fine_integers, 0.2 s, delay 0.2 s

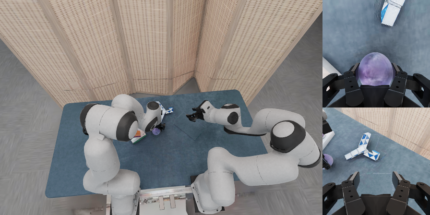R 439 -201 174, 53 52 -67, 69 -72 0, 60. L 388 45 35, -1 -1 -100, -12 -99 1, 55. Camera -147 21 1190, 53 -2 -85, -6 -100 -1
43919,-20130,17405,-24310,-9750,-10807,6010,38793,4542,3486,31244,-1836,-142,5541

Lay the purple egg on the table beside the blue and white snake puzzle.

43925,-20147,17400,-24316,-9753,-10802,5983,39492,4665,2743,31336,-1835,-20,1542
